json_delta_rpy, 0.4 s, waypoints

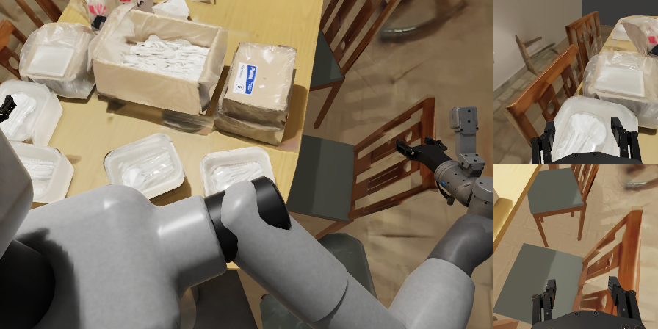R 84 -730 175, 74 -26 -62, -29 -96 6, 67. L 570 222 154, 95 -15 -28, -15 -99 0, 72. Camera -73 -184 858, 34 -18 -92, -37 -93 5

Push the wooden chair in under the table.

{"right": {"position": {"x": -3.0, "y": -79.7, "z": -0.5}, "rotation": {"roll": 3.2, "pitch": -0.6, "yaw": -15.6}, "grip": 0.97}}
